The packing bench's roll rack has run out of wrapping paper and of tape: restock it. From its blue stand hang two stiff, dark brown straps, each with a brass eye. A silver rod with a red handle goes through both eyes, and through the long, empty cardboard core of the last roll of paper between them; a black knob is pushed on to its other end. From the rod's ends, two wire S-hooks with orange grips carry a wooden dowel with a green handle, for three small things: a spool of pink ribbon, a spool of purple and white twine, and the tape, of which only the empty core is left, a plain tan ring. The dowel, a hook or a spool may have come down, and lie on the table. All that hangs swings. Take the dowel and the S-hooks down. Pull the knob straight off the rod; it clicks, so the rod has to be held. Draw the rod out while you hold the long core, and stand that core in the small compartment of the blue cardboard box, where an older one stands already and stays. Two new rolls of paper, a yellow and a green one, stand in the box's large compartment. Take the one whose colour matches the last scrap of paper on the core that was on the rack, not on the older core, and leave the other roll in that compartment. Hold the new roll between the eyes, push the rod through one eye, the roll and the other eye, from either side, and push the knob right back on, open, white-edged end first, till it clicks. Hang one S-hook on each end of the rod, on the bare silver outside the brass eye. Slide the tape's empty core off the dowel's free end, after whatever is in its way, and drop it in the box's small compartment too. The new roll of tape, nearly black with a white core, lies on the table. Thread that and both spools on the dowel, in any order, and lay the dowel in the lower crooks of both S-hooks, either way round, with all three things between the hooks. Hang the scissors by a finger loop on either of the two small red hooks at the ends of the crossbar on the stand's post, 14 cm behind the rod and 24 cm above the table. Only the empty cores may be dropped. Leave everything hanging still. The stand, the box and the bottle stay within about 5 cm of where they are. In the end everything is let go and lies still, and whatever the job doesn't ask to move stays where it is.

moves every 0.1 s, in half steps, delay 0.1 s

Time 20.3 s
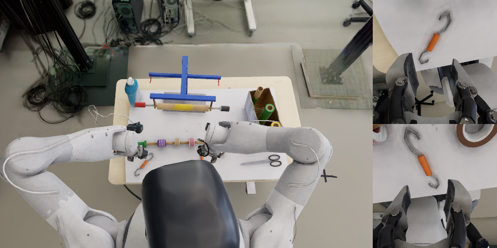C566 R527786334486599500594513469050e593676309 L452780333513599508599487497048e394668294

R517446522523542513500 L510430534518444477500
R519444523523544513500 L507432535517444479500
R519440523523546513500 L509434538517448479500
R517436526523546513500 L507438537516452481500
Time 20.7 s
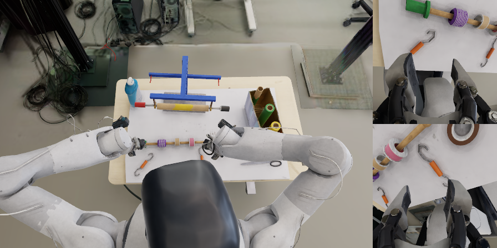C566 R530775339481596522578528444050e601670299 L454766340520594527589471535049e383672283

R519432529522546515500 L505440536516454483500
R519428533524546516500 L504440538516456483500
R522426537525548514500 L505440541516456481500
R522418541525548514500 L505434547517452479500e503484497
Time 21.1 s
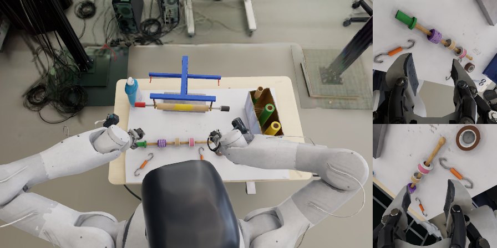C566 R534761346482588544550546427050e608666290 L455754348520588544567455559049e379674279

R523412546525546514500 L503430553517450479500e509480504
R524406553525546514500e514500480 L502426559519448480500
R525402555523544513500e511504489 L503424562520446478500
R517416548518536514500 L503430557518452481500
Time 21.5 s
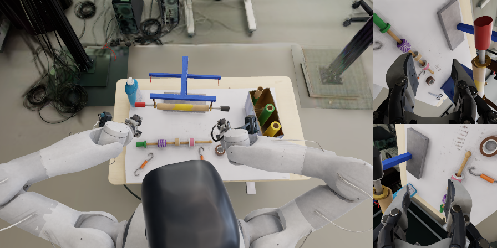C566 R539743356494578562518562424050e610664285 L455741358513579560531439573049e381671280

R515430543517530511500 L503436551517458485500
R512452529512522507500 L503456536511470489500
R507468520507514505500e503512510 L502472522507482492500e509502514
R503484510504506501500e506516511 L498486510503492497500e501508507
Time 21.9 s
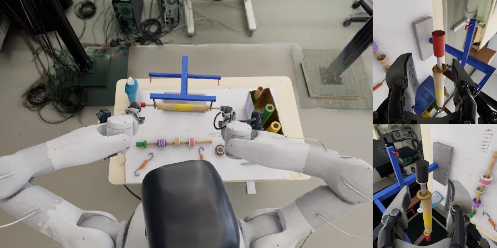C566 R542730363502571571498571429050e610664285 L455729368503571570504430571049e386667285

R499496504 L499496502
hold
hold
hold
hold
